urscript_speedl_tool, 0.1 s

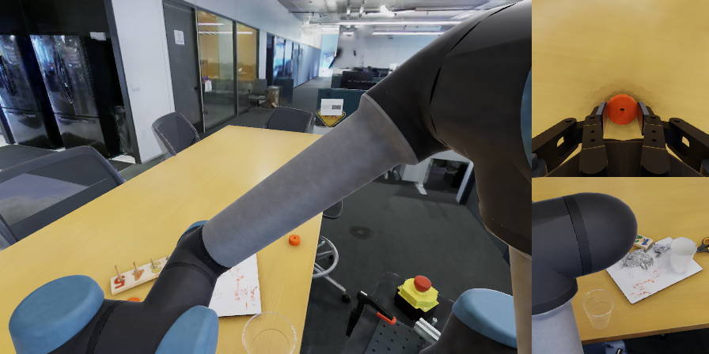R -204 527 180, 0 100 0, -8 0 -100, 35. Camera 555, 1 42 91, 100 -3 0

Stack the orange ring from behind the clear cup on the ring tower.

speedl(in_tool([0.000, 0.001, -0.049, 0.06, 0.03, 0.00]), a=5)
rq_move(170)
